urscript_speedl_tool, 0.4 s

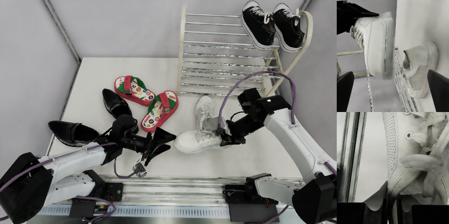R 198 694 275, -64 76 -13, -17 3 98, 6. L 0 694 272, 95 20 -22, -21 98 -5, 87. Camera 861, 0 86 51, 100 1 0

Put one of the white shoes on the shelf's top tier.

speedl(in_tool([0.003, -0.001, 0.002, 0.01, 0.01, 0.00]), a=5) # right
rq_move(255) # right
speedl(in_tool([-0.024, 0.005, 0.091, -0.02, -0.01, 0.00]), a=5) # left
rq_move(0) # left
